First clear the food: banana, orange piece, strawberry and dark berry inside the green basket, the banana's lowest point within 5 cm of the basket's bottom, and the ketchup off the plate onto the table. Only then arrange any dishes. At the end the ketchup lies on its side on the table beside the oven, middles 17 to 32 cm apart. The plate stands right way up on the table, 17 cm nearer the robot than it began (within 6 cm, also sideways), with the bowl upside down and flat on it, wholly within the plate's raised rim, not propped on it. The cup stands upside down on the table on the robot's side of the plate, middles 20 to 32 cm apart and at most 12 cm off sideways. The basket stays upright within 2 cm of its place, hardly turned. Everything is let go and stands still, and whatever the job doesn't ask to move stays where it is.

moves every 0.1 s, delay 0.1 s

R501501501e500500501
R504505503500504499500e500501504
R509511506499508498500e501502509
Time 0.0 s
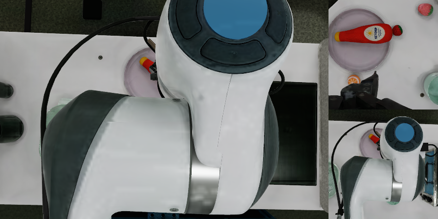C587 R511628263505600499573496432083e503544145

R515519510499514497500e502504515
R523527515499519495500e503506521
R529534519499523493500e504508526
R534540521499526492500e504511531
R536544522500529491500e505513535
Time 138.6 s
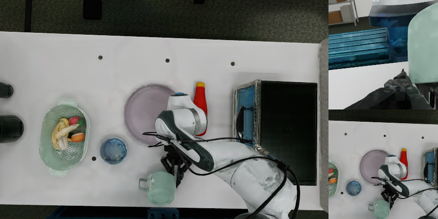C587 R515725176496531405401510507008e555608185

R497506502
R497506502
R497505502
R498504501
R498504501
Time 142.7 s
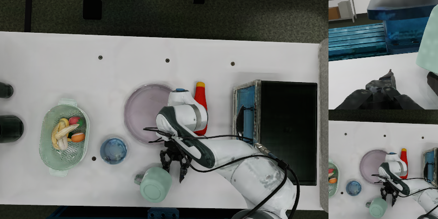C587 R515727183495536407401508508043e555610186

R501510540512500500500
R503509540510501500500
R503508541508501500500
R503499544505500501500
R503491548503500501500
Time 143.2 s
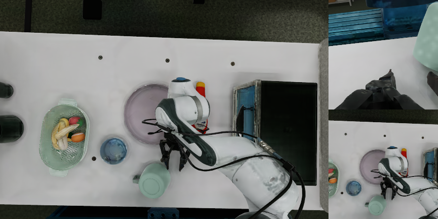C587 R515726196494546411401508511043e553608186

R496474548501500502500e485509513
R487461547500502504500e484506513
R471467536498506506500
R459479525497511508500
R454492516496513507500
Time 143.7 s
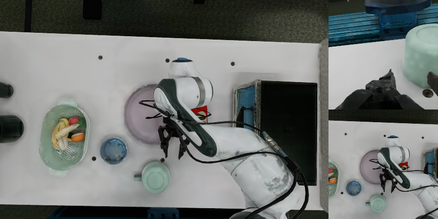C587 R510712210491547412401505513043e550608189

R450501509495514508500
R447506508495515508500
R442510510496516509500
R455512510497513507500
R455512510497514507500
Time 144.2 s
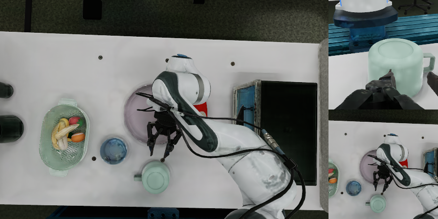C587 R494709211476542412403500526043e549610190

R451510511497515508500
R448509512497516508500
R457509510498514507500
R461509508498513507500
R464508507498512506500
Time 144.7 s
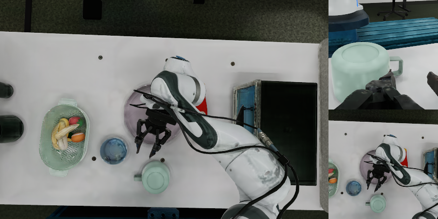C587 R481710212464538415407495537043e550613190

R466506506498512506500
R469506506498511506500
R473506506498510506500
R476506506498509505500
R477506506498508505500e503513499
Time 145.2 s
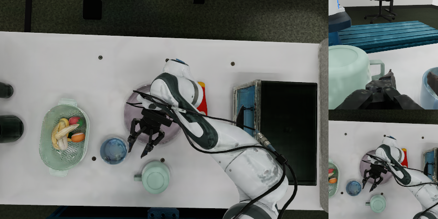C587 R474710213457536417410493544043e551615190

R478506506498508505500
R479507506499508504500
R480508505499507503500
R484509505499507503500
R487508504499506503500
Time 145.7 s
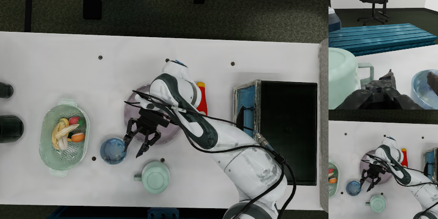C587 R469709213453534419412491547043e551616189

R489508505499506503500
R490508505499505503500
R491508505499505502500
R491508505499505502500
R492507504499505502500
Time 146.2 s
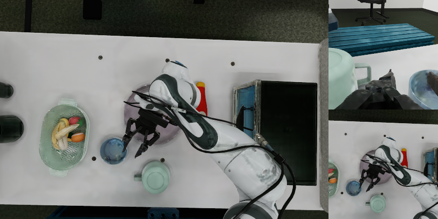C587 R468710213451534420413491549043e552617189

R494506503499504502500
R497503502
R499501502
R500499502
R501499503
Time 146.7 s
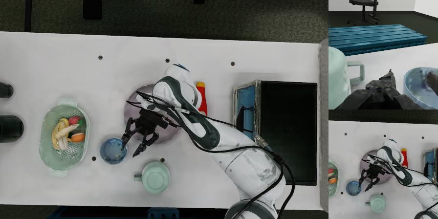C587 R466712213447532421415489552043e553619188

R501499503
R501499502
R501499501
hold
hold
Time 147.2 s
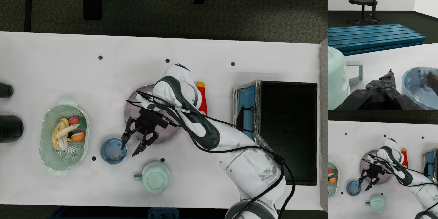C587 R466711214447532421416489552043e553619188

R502500500
R502500500
R502500499
R503500499
R503500498
R503500499
R503500498
R503500498
R503500498
R502501498
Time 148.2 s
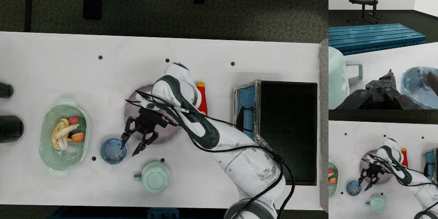C587 R466711215448532421415489552043e552619189

R501501498
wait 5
R493508490
R488515482
R483520476
R484519481
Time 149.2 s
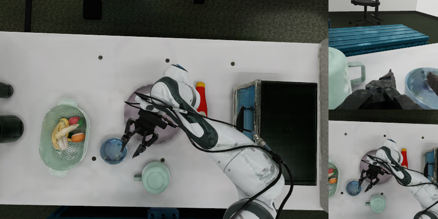C587 R465713211449531420415491551043e552619189

R484518483
R485517487
R486517488e501503500
R487516490e500502500
R488514491
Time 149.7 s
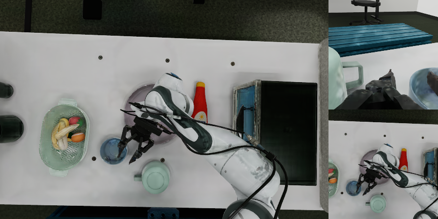C587 R461718205449531420415492551043e552619189

R489512493
R489510494
R490510494503500502500
R490510494503500502500
R491509496503500502500
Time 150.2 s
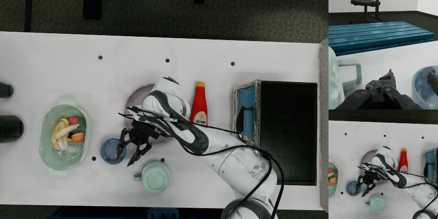C587 R460720202449531420414492551043e552620189

R492508498503501502500
R493507499503501502500
R493506500503501502500
R493506500503501502500
R493505500503501502500
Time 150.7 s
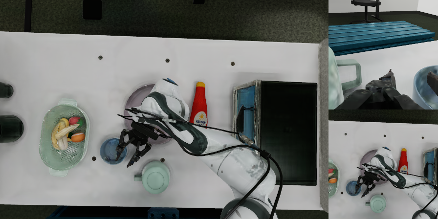C587 R459721201449531420414492551043e552620189

R494504500502500502500
R497503499
R499502500
R499501501
hold
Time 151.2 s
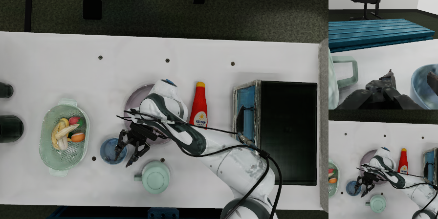C587 R458722201449532420414490551043e552620189

hold
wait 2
R499500501
R499499502
R499499502
R500499502
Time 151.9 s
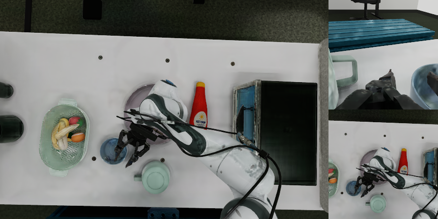C587 R458722201449532420415490551043e552620189

R500499502
hold
hold
hold
hold
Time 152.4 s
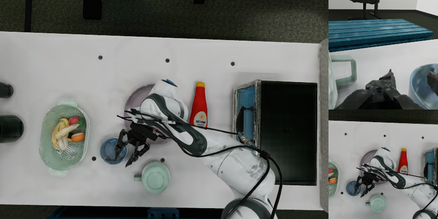C587 R457722201448532421415489551043e553621189

hold
R500500500500500499460
R500500500500500499460
R500500500500500499460
R500500499500500499473
R500500499500500499486
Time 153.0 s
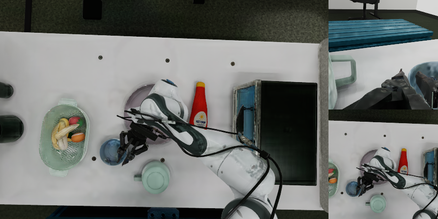C587 R457722201448532421415489551014e553621189

R500500499500500499486
R500500499500500500486
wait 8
R501481501502501496490
R503462502505502493490
R507460503509503487490
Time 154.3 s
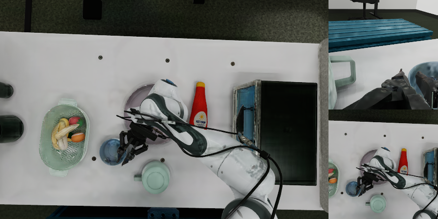C587 R456720202448533421415490552013e553617187

R514466502514503481490
R522477500516502477490
R525486498517501475490
R526490499517502475490
R526493501517502475490
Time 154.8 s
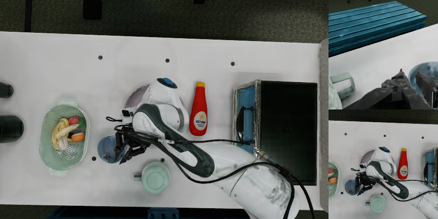C587 R458711206453557432417499556013e555599181

R529494504516503475490
R532494507516503474490
R535495511517503474490
R536495514517503474490
R538495516517503474490
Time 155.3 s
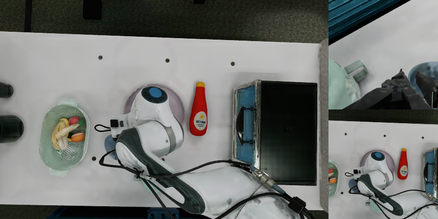C587 R465709210469579447421510561013e549579174

R540496517517503474490
R541496519518504474490
R542495521518504474490
R543495522518504474490
R544494524518503474490
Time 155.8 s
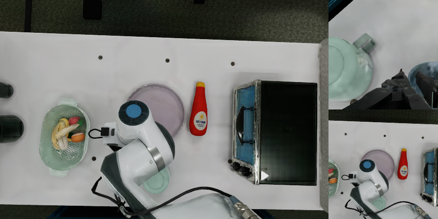C587 R475710215490593465429518568013e538564168

R543494526518503474490
R542494528518503474490
R541494530519503474490
R541493531519504474490e444477489
R539492531519504474490
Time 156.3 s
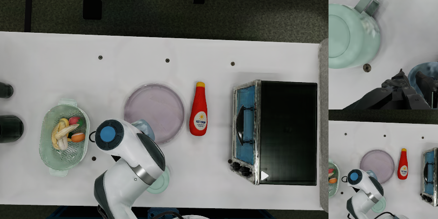C587 R487711221516597483438523575013e526556165

R538490532519504474490
R535489532519503475490
R534489531519504475490
R534488529518504475490
R533488529518504475490
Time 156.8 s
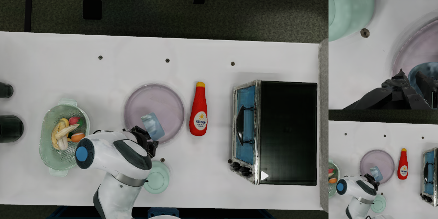C587 R498712228543590501449523583013e515555167

R528490529518504476490
R523494528518505477490
R519499527517505478490
R516502525516505478490
R514505524516505478490
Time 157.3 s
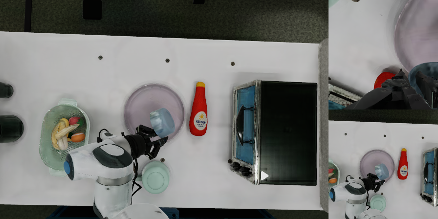C587 R507711233567573517459517589013e508560175

R512507523516506477490
R510512521516506478490
R509516521516505478490
R506513518512504484490
R505513516508503489490
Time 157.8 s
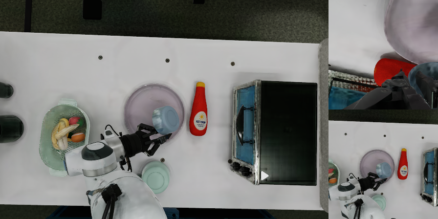C587 R511717236583551524467510594013e501574189

R504510515505502493490
R505505515504501494490
R505501515504501495490
R504497513503501495490
R503497512503500495490
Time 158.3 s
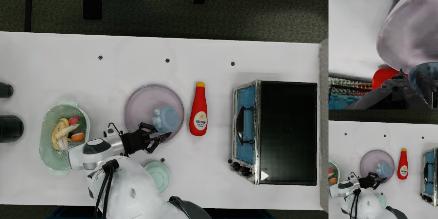C587 R511724237584548523469509595013e498583195

R503497512503500495490
R503498512503500495490
R503499512503500495490
R503499512503500496490
R503499511502500496490
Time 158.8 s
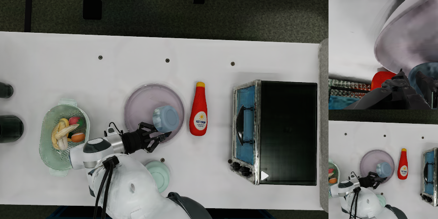C587 R511725237585547524469508595013e497585196

R502499511502500497490
R502499510502500497490
R502499510502500497490
R502499510502500497490
R502499509501500497490
R501498506
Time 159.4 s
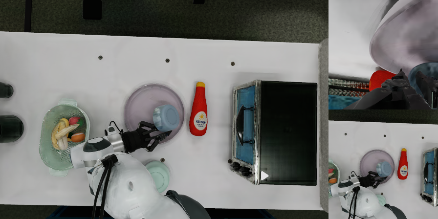C587 R512726239586545524469508595013e496586196

R500498503
R500498501
R500498500
R500498500
R500498500
R500498500
R500498500
R500498500
R500498500
R500498500
R500498500
R500498500500500500530
